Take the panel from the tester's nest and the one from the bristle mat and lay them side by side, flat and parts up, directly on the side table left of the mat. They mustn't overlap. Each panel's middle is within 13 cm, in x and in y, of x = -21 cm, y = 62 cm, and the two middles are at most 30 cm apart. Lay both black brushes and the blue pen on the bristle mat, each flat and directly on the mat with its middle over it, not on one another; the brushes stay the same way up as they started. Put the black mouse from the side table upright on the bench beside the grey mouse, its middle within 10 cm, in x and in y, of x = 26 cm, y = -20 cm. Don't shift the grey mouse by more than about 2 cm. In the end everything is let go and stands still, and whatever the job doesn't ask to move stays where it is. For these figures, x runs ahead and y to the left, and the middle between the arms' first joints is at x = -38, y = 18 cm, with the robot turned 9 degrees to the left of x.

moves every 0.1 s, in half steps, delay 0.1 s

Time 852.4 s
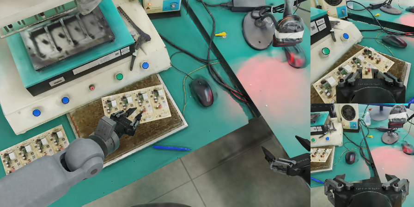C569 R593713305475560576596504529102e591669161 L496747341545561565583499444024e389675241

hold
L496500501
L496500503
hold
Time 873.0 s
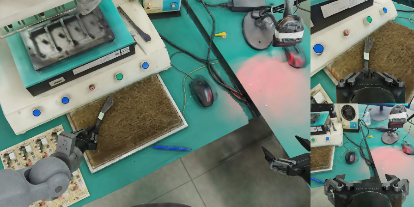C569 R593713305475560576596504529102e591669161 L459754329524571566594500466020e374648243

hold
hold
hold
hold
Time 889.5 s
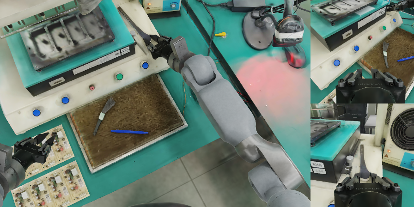C569 R500740408449548572582500558025e580695274 L430727315523572566594501466023e370602224

R520446489
R515466492e534494499
R504484497e523492504
R498496500
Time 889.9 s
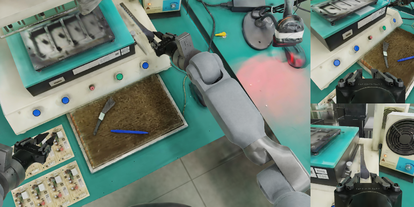C569 R503734406449548572582500557025e584695273 L430727315523572566594501466023e370602224

R498494500
R498492502
R498494502
R500496502
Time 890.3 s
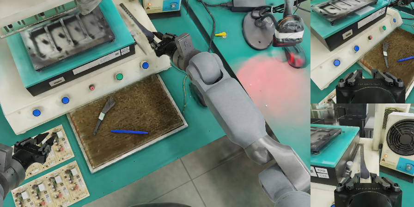C569 R503734406449547572582500558025e585694273 L430727315523572566594501466023e370602224

hold
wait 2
R513498482
R528500463
R542506445
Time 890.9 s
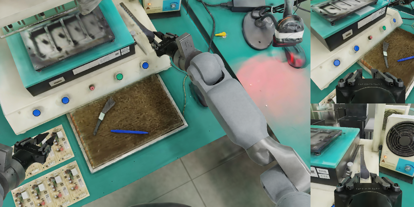C569 R505733404449547572582500558025e588695270 L430727315523572566594501466023e370602224

R545506438
R545502440e561500450
R545502440e561496450
R545502438
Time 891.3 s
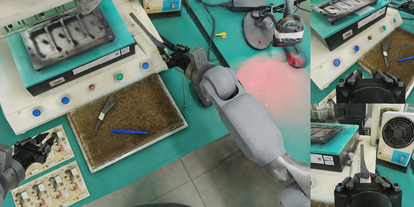C569 R516733391449547572582500557025e599696259 L430727315523572566594501466023e370602224

R542502434
R528502459
R526500459
R532500446
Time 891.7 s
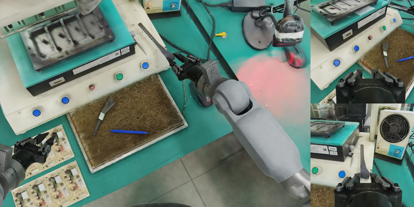C569 R521733383449547572582500558025e607695251 L430727315523572566594501466023e370602224

R544504434
R527504457e540482469
R517500455500496500490e540480471
R516500439500494500490
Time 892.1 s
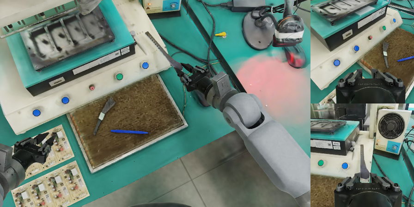C569 R528733371448546572581500559025e615692241 L430727315523572566594501466023e370602224

R522506423498494500490
R514506451
R498502452500494498490
R488500439500490500490
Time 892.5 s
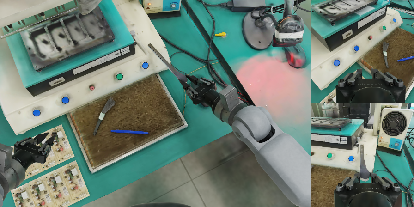C569 R530733362446547570579500561025e621688235 L430727315523572566594501466023e370602224

R485504421500488500490
R492506449498492500490
R484514450498490498490
R481522442500488498490
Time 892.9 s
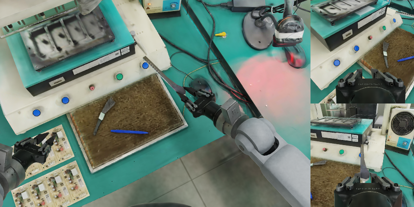C569 R527734350441547566574500567025e625685229 L430727315523572566594501466023e370602224

R474532427500486500490
R484522452498492500490
R490536463498492498490
R488546465500490500490
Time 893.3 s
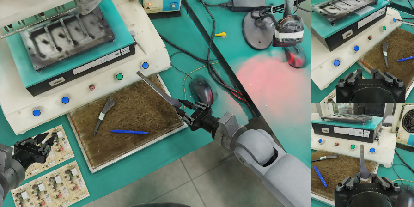C569 R523738341436546562569499572025e626684226 L430727315523572566594501466023e370602224

R492560461498490498490
R495552468498494498490
R495528483e490508489
R496526488498498500490
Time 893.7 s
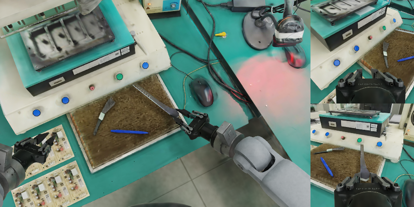C569 R522746336434547559566499575025e626684226 L430727315523572566594501466023e370602224

R499526494
R501530496
R497526494498498498490
R497522494
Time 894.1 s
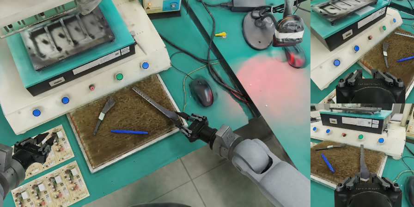C569 R522750335434547558566500575025e625685225 L430727315523572566594501466023e370602224

R500516498
R500516498
R498516498
R497516496500498500490
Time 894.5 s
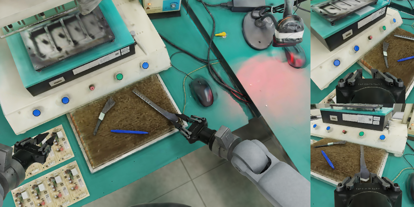C569 R522753335434547558566500575025e624686225 L430727315523572566594501466023e370602224

R497512496
R500508498500498500518
R498504498500500500518
R498502500500500500516
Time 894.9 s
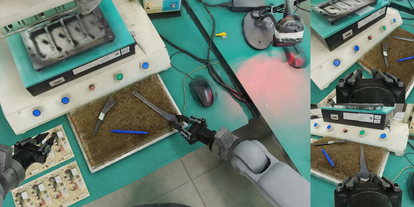C569 R522754335433547558565499576037e623686226 L430727315523572566594501466023e370602224

R498504498498500500505
R497504496
hold
hold
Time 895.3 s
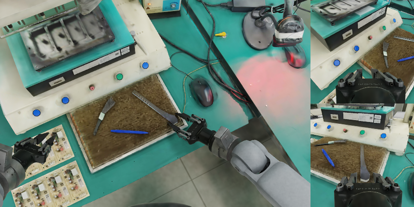C569 R521753335433547557565501576042e624685225 L430727315523572566594501466023e370602224

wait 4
R506476497
R509452494
R533450515495510495513
R551464530490518489513
R545472529492516491510
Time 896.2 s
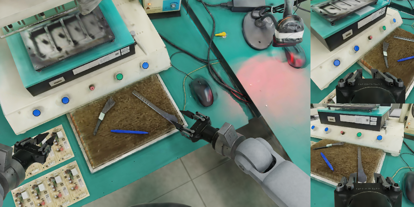C569 R528747338440553559571502570053e626683225 L430727315523572566594501466023e370602224

R546484533491518491516
R555496538486522490514
R542492536491518491509
R541492540491518491515
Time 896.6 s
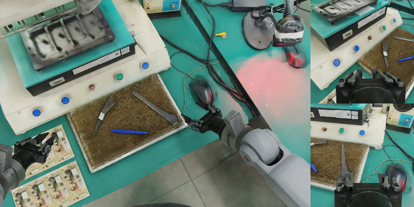C569 R538747344452563561580503560068e626684226 L430727315523572566594501466023e370602224

R549498543486522490513
R543494542492518491510
R537498541493518493515e499500533
R538506536489518492513e502498540
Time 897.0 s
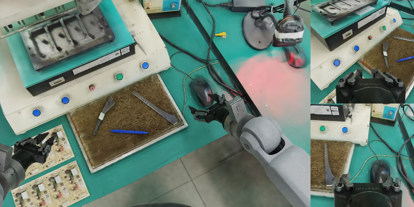C569 R545747350463570561587503549082e625685230 L430727315523572566594501466023e370602224

R538504536490514489510
R527502528495510493500
R516510522497506494500
R509516519497506496500
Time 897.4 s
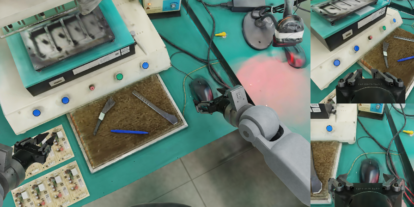C569 R551749356471574560591501542092e626683238 L430727315523572566594501466023e370602224

R505516517497506496500
R500512514e509486531
R500510512e513480530
R508508511499502496500
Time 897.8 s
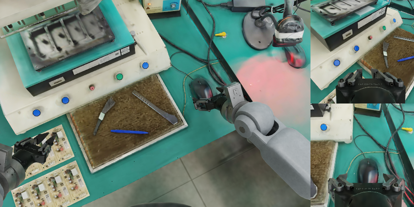C569 R550751358473576560592501540092e626682243 L430727315523572566594501466023e370602224

R508508511
R502506510498502498500e508484527
R502508510e513478532
R508502509
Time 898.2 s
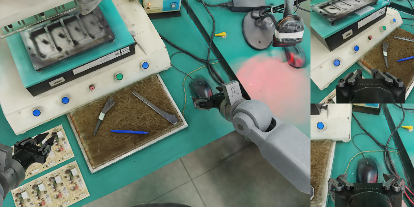C569 R550753360475577559592500538092e627680247 L430727315523572566594501466023e370602224

R507500505
R504498501e507490507
R505498503e505492507
R505498503
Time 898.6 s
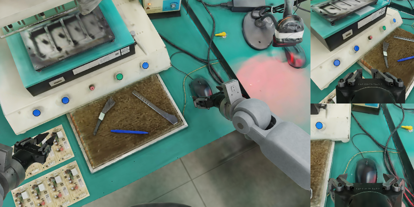C569 R551753360476577559592500538092e628679249 L430727315523572566594501466023e370602224

R502498502
hold
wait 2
R499514506
R496526513500502500500
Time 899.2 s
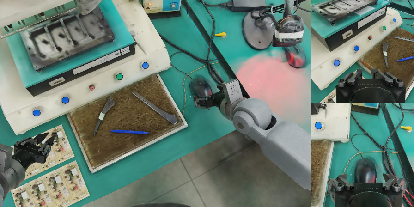C569 R551755361476577559592499538092e628679250 L430727315523572566594501466023e370602224

R494532515
R492530513e499490531
R496528513e503484534
R502526514
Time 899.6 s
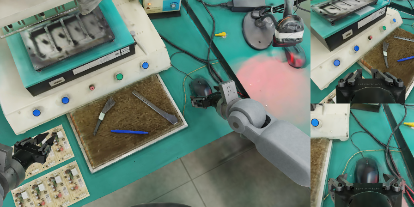C569 R550761363476577559593500538092e627679253 L430727315523572566594501466023e370602224

R503516508500500500460
R497506505500500500460
R498500502500500500460
R498500502500500500460
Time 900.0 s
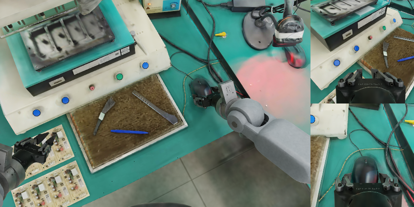C569 R550762364476577559593500538071e626678255 L430727315523572566594501466023e370602224

R498500502500500500460
R498500502500500500460
R498480500
R500462500
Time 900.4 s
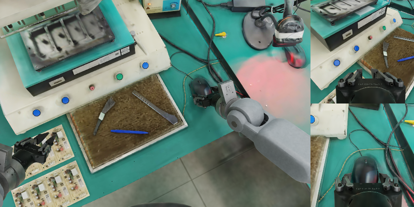C569 R550762363477577559593500538071e627677255 L430727315523572566594501466023e370602224

R499440504e524466512
R501430506e529458518
R499452506
R498480502
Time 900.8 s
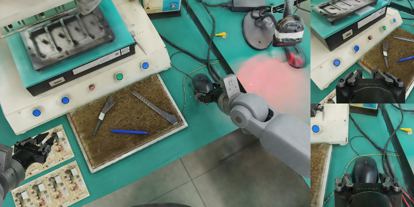C569 R550751364476577559593500537071e630673257 L430727315523572566594501466023e370602224

hold
hold
hold
R518486501
R535476502
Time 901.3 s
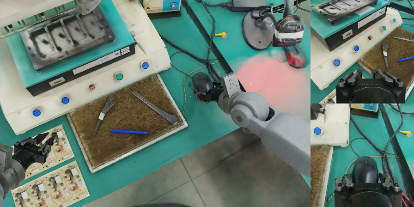C569 R552750363476577559593500538071e633670256 L430727315523572566594501466023e370602224

R558476507
R568482507502498500490e541444491
R578488508e541438491
R554494505
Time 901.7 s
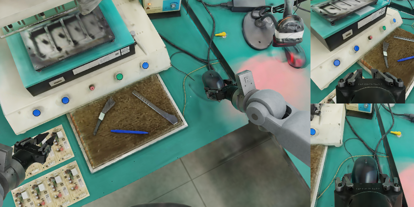C569 R563747364475577559592500539071e637664254 L430727315523572566594501466023e370602224

R551496504
R557496503
R584494509502500498490
R558494509
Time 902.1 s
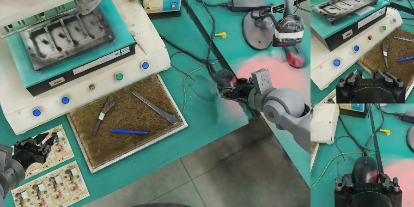C569 R574746365475577559592500540071e642657252 L430727315523572566594501466023e370602224

R558494507
R562492506500498502490e517464491
R586494508e518460487
R562496508
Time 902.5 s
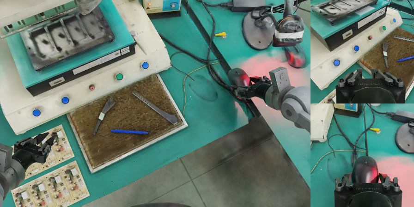C569 R585745365473577559591501541071e645651249 L430727315523572566594501466023e370602224

R558498505
R561494504500498500490
R586494508
R560496508
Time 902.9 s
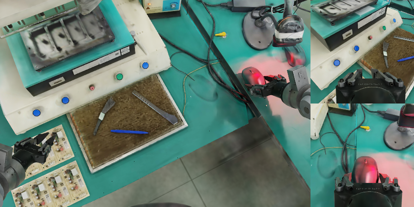C569 R597744366473577558591501541071e647647247 L430727315523572566594501466023e370602224

R556500505502500498490
R555502503
R570504505
R558504505
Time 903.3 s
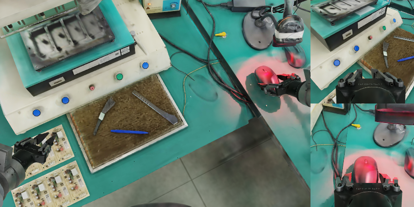C569 R608745367473577558591500542071e648645246 L430727315523572566594501466023e370602224

R535502504
R521512503
R512518502
R508522501500498500490
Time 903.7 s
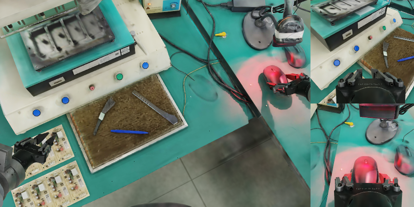C569 R613746367474577559591499541071e648645246 L430727315523572566594501466023e370602224

R506520499
R504516501
R504516499
R502514500
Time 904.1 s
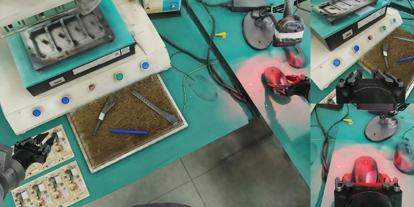C569 R614749367473577559591499542071e647646247 L430727315523572566594501466023e370602224

R504514499
R502514500
R502510498
R500506498500500500518
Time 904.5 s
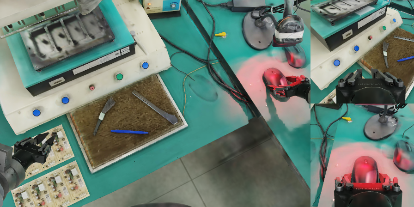C569 R615751367474577559591499542071e647647247 L430727315523572566594501466023e370602224

R498502500500500500518
R498502500500500500516
R498502498500498500506
hold
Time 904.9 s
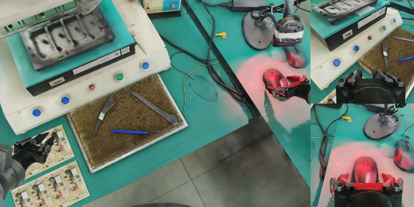C569 R615752367473577559591499542087e647647247 L430727315523572566594501466023e370602224

hold
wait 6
R504478489
R509456478
R510428452
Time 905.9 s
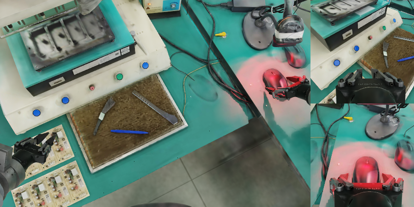C569 R616746364473577558590499543087e649641243 L430727315523572566594501466023e370602224

R503414433
R496422426
R489434433
R490464461
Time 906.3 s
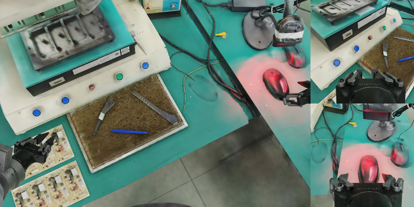C569 R616734352473577558591499542087e652631235 L430727315523572566594501466023e370602224

R496486487
hold
hold
hold
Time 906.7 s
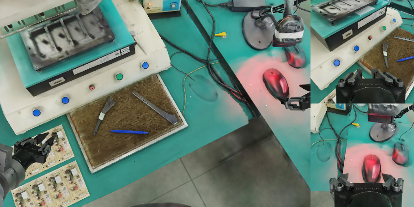C569 R615732350473577558590499543087e653627232 L430727315523572566594501466023e370602224

hold
hold
hold
hold
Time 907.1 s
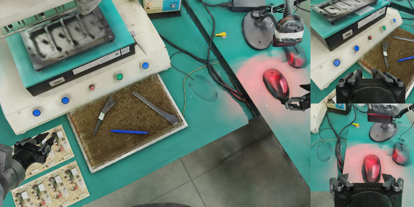C569 R615732350473577558590499543087e653627232 L430727315523572566594501466023e370602224

hold
hold
hold
hold
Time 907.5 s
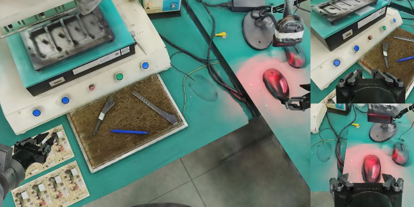C569 R615732350473577558590499543087e653627232 L430727315523572566594501466023e370602224

hold
hold
hold
hold
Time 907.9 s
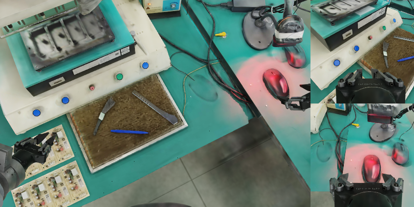C569 R615732350473577558590499543087e653627232 L430727315523572566594501466023e370602224

done
